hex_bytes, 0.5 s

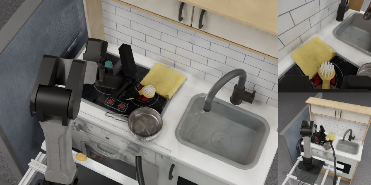R -14 1220 761, 82 55 15, 19 -2 -98, 16. Camera 1234, 0 85 53, 100 0 0

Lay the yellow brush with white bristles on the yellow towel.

ACD701A00A7C806643FFF
